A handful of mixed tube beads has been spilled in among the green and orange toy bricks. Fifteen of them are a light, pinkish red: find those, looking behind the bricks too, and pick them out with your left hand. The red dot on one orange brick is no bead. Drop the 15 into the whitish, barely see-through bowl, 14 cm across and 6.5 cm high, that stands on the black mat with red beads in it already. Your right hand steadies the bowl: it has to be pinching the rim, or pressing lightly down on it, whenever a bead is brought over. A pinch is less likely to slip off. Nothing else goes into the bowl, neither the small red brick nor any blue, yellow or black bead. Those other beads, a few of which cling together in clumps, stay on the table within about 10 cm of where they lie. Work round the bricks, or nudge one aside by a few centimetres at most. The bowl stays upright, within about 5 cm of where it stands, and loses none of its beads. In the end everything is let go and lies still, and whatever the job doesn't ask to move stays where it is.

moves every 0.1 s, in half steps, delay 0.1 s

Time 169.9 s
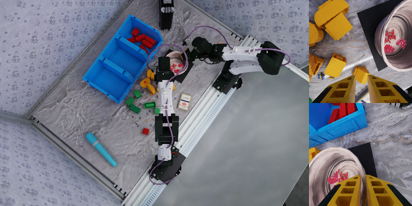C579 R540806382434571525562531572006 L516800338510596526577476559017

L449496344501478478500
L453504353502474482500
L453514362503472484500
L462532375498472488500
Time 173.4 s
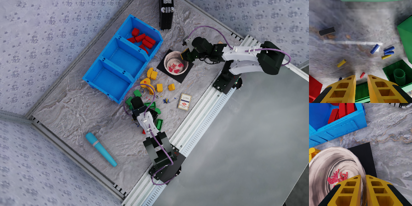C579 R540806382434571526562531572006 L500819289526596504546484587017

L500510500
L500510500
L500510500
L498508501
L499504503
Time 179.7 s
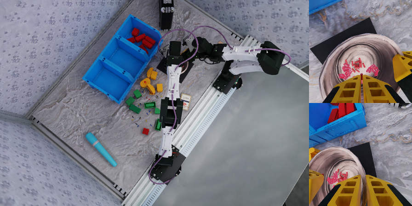C579 R540806383435571526562531572006 L528804368508593535584475548002

L500494506
L500494506
L500494506
L501496504
L501496504
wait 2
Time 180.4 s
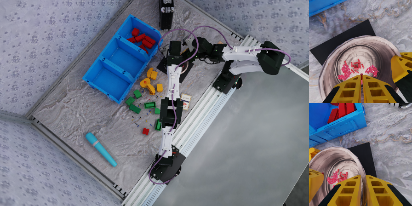C579 R540806383435571526562531572006 L528803368508593536584474547002

hold
L500498500500500500514
L500496500500500500508
L497480492502500499505
L493466486504498499500
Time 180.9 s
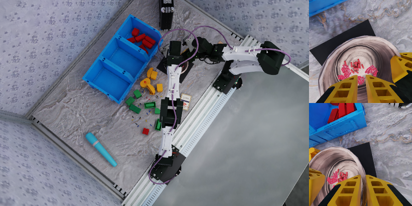C579 R540806383435571526562531572006 L528803369508593536584474547011

L471442449505502502512
L451420415506506506512
L424410380512522517507
L403410375522538526500
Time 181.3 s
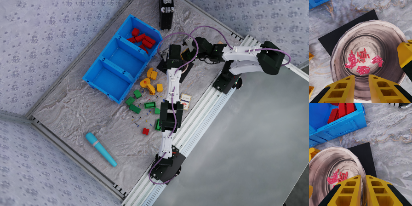C579 R540806383435571526562531572006 L528802362508594534585476547021

L387448366521550537500
L386480370520556544500
L395520376512554545500
L399542383506550542500
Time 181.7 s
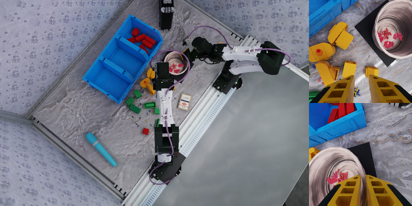C579 R540806383435571526562531572006 L511794336502592540595486527021

L412564408495532527500
L425576427484514516500
L449578458481506507500
L468588469475502500500
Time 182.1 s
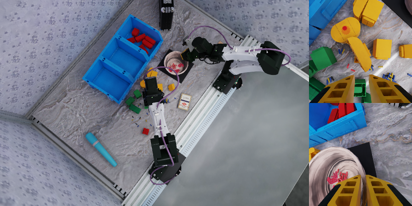C579 R540806383435571526562531572006 L498803322496593536599499516021

L481584475476502498500
L488570477478502497500
L490538482489502498500
L491520486493502498500
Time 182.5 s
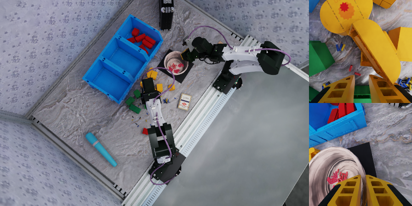C579 R540806383435571526562531572006 L496814320496597526599500516021

L490510489
L492508488
L492508488
L492508488
L493508487
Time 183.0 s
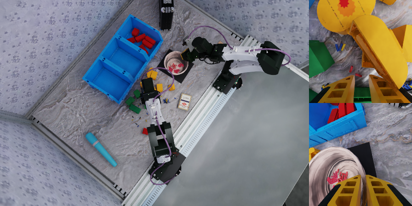C579 R540806383435571526562531572006 L495816320496597524599500516021

L500506489
L503506490
L504506492
L503506490
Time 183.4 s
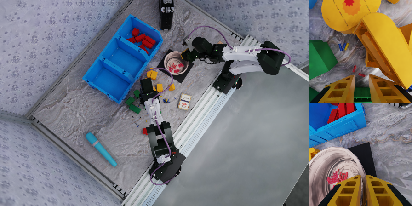C579 R540806383435571526562531572006 L494816319496597524599500515021

L503506490
L503504490
L504504492
L502502495
L502502495
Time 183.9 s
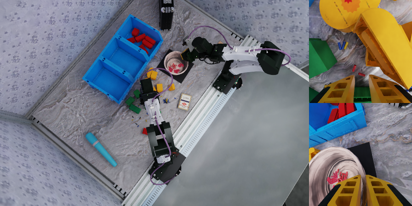C579 R540806383435571526562531572006 L494816319496597523599500515021

L502502495
L501500497
L502500499
hold
L503506501498508501500
L503514501495518504500
L503518501494516502500
L503518501494512502500
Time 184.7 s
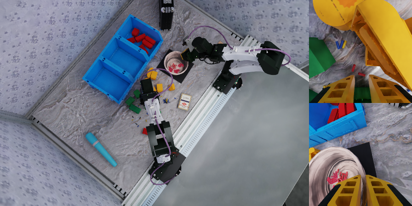C579 R540806383435571526562531572006 L494818318497598522599501512021

L501510504496508501500
L500508506
L501504508
L501504508
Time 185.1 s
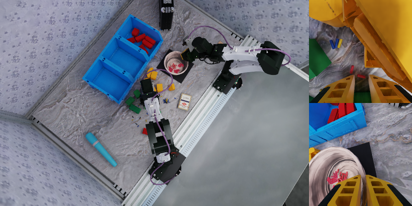C579 R540806383435571526562531572006 L494820317497598519600501509021

L501504508
L501504508
L501504508
L501504508
L501504508
L501504508
L501494508503502501500
L501484508505502502500
L501478508508500499500
L501472510510496499500
L501472510510496499500
L501472510508498499500
L501472510508498499500
L501472508508498499500
L501472508508498499500
L501472508508498499500
L501476508508498499500
L500484506506498500500
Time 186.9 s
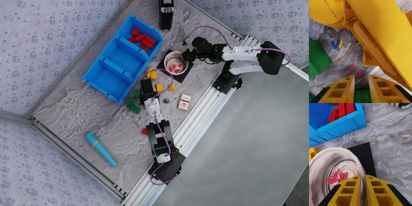C579 R540806383435571526562531572006 L495818318498598521600500509021

L499494504
hold
hold
hold
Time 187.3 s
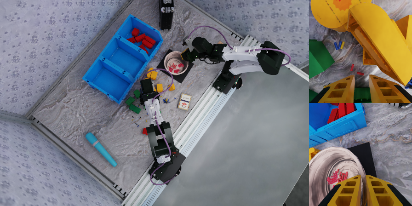C579 R540806383435571526562531572006 L495816318498597523600500510021

L497508503497494499500
L495516504495490498500
L495522504495492498500
L495526504493494498500
L497530503493498498500
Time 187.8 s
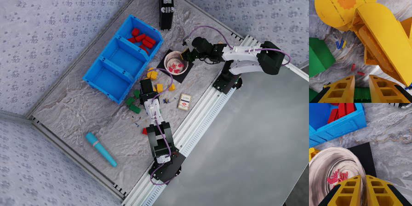C579 R540806383435571526562531572006 L494816318498597523599499513021

L498530505491498499500
L498522507493500498500
L497518510
L498514507
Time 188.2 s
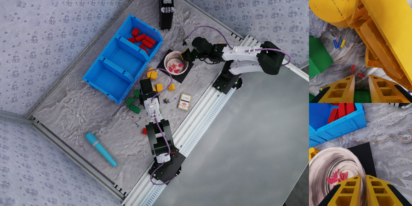C579 R540806383435571526562531572006 L494819318498598521599499514021

L499516504
L499516503
L499516503
L499514503
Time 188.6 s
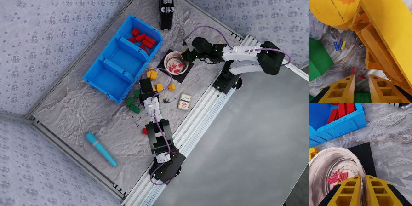C579 R540806383435571526562531572006 L494819319498598520599499514021

L500508500
L500506500
L501506497
L501506497
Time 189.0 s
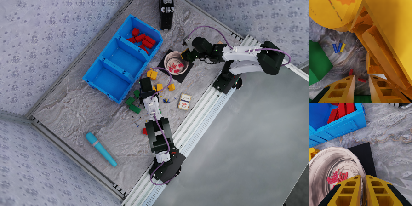C579 R540806383435571526562531572006 L494820319499598520599499514021

L501506497500500500479
L501506497500500500479
L501506497500500500490
L503506497500500500490
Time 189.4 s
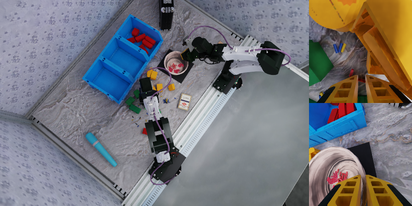C579 R540806383435571526562531572006 L494820319498598520599499514011

L502506495498500501490
L504476492507500502490
L503446490517500505490
L513404508530504506490
L523364534544510510490
L519378542539508509490
L517416530528508507490
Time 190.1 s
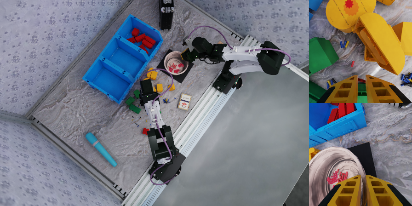C579 R540806383435571526562531572006 L495811319496596529599500513011

L509452520516504503490
L504462518512502504490
L504462518512502504490
L503462516512502504490
L503462516512502504490
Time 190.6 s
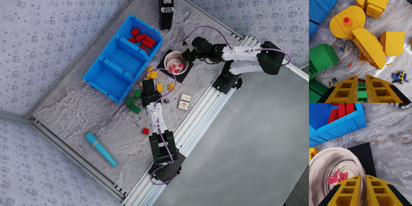C579 R540806383435571526562531572006 L496807320496594533599500511011

L499466515511500502490
L498476511507500502490
L498490505
hold
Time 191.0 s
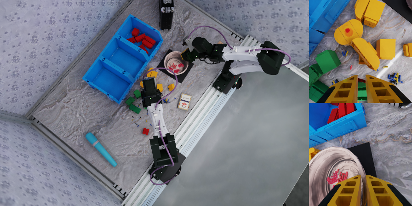C579 R540806383435571526562531572006 L496803322495592538599501511011

L499504496
L499504496
L499504496
L499504498
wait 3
L508500512503504501490
L518498526503506501490
L541492557502502495490
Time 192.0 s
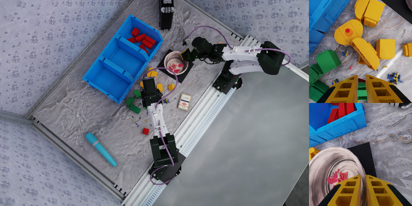C579 R540806383435571526562531572006 L496802322495593538599501511011

L560490587500496489490
L576498607493468475490
L583506611484444461490
L587514607480426456490
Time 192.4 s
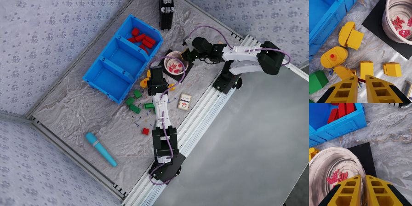C579 R540806383435571526562531572006 L505798336499591542599497510011

L586520601478420455490
L580530582480440462490
L572538572486460473490
L557548552488480483490
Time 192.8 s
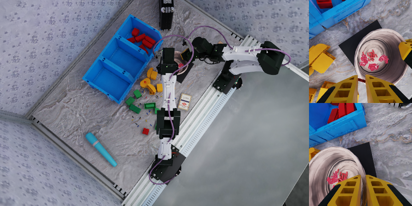C579 R540806383435571526562531572006 L520795360505591540588477542011

L548554547492492490490
L534558530492496494490
L524558519490498495490
L513550508490500497490
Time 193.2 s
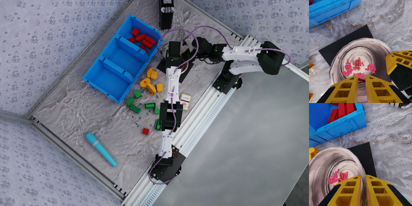C579 R540806383435571526562531572006 L527798368507591540584473546011

L510542503490500497490
L508536497491500499490
L508534497493500498490
L508536497493502498490
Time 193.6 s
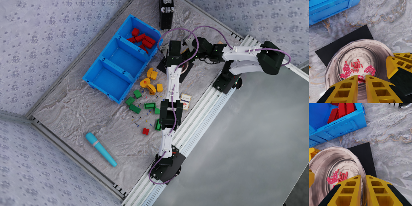C579 R540806383435571526562531572006 L527799369507592540584473547011

L508536497493502498490
L508534497493502498490
L506524498
L504510499
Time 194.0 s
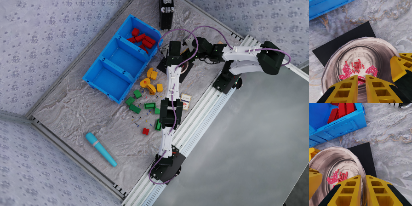C579 R540806383435571526562531572006 L528803368508593537584474548011

hold
hold
hold
L500496500500500500514
L498494501500500500507
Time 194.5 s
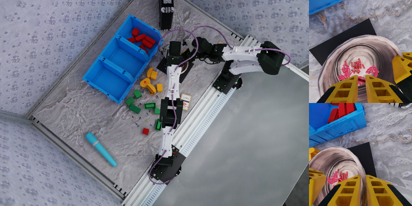C579 R540806383435571526562531572006 L528804368508593536584474547011

L497480497503498501505
L495466491506498500500
L482438466510500503500
L466410440515502505500
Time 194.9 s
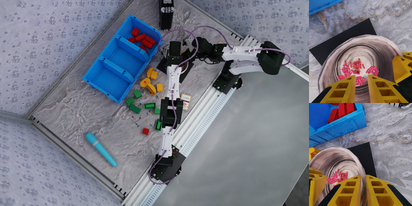C579 R540806383435571526562531572006 L528805367508593535584475548018

L440390415528514518500
L421380407540528530500
L400408402548540545500
L386438406550546559500
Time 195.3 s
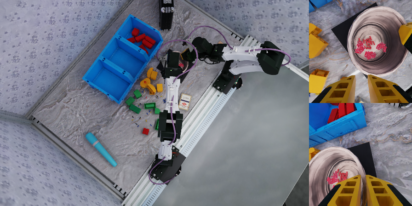C579 R540806383435571526562531572006 L524795349507592538589477539018

L382476412545546567500
L382492418540544573500
L385510432531532565500
L388522440521522558500
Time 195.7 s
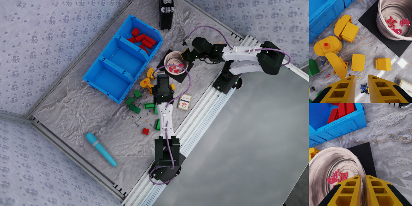C579 R540806383435571526562531572006 L511797330497587548598493518018

L402538462508508540500
L415550475496498525500
L435550495491494516500
L449562501484492510500
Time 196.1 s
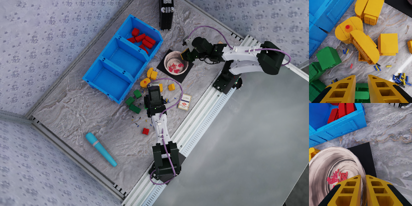C579 R540806383435571526562531572006 L497807319485586548599511511018

L463554503486494509500
L467532509493496509500
L468502518503496509500
L469486521508496510500
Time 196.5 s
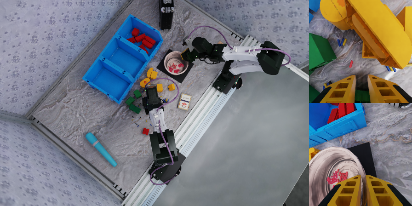C579 R540806383435571526562531572006 L495818317486592537599511510018

L471480521510496509500
L472480518508496510500
L472482518508496510500
L472482516508496510500
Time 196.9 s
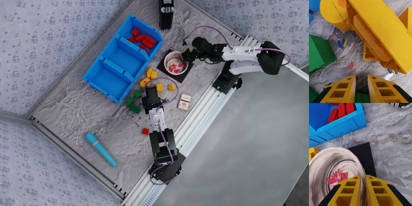C579 R540806383435571526562531572006 L494818317486592538599511511018

L477486514507498508500
L484492508505498507500
L493494505
L497496503
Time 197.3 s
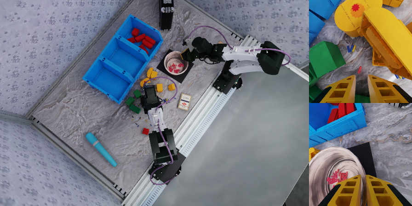C579 R540806383435571526562531572006 L491816319482590540598514512018

hold
hold
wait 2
L500506506496506501500
L500514511493514505500
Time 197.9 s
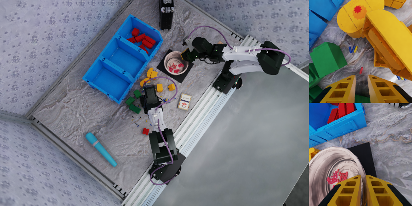C579 R540806383435571526562531572006 L491816319480589540598516513018

L499520509492512503500
L499526503490508501500
L500524500491504499500
L498520501493502498500
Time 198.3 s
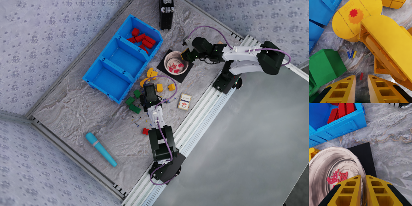C579 R540806383435571526562531572006 L490818321481590539598518507018

L499516498495500498500
L500514494
L502512495
L502510495
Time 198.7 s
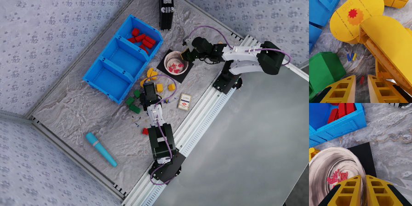C579 R540806383435571526562531572006 L490819322481590538598518507018

L502510495
L502510495
L502510495
L501506496
L502506495
L502506495
L502506495
L502506495
L502506495
L501506496
L501506496
L501506496
L502506495
L502506495
L501506496497500499482
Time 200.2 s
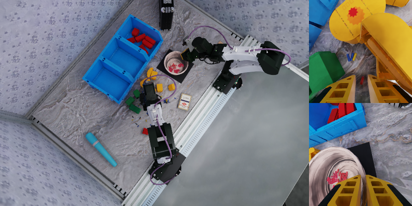C579 R540806383435571526562531572006 L490819322481591538598518507018

L502506495497502499482
L501504496498500501495
L502504493
L502504493
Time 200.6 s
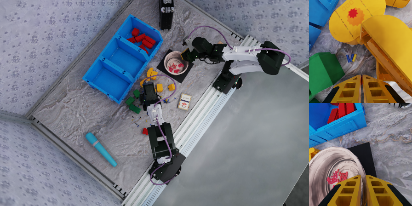C579 R540806383435571526562531572006 L490819322481590538598517507002

L502504493
L506476487504502501499
L509446482514502504499
L521406499527506505499
L533366520539512509499
L528384531534510507499
L524428519521508505499
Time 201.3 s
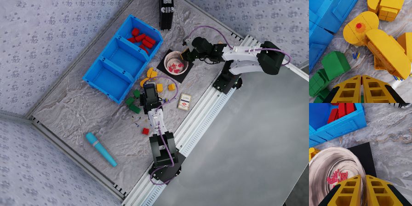C579 R540806383435571526562531572006 L491809322480586548598519508002

L516462509511506502499
L513470506509504501499
L513470506509504501499
L511470507507504502499
L511470507507504502499
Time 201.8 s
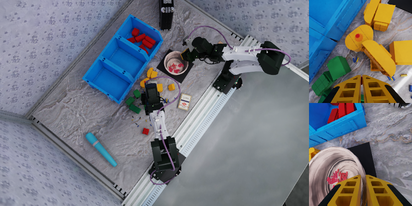C579 R540806383435571526562531572006 L492806323480584551598519507002

L506474506507502502499
L502482506505502502499
L499490504
L499496504
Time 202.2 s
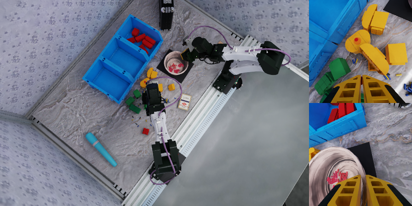C579 R540806383435571526562531572006 L493803324480582554598520506002

L499498504
L499498504
hold
hold
hold
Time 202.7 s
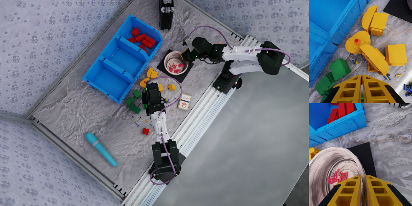C579 R540806383435571526562531572006 L493802324480582554598520506002

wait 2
L509498514502502499499
L520496527502506499499
L546492558500502487499
L564498579493494475499
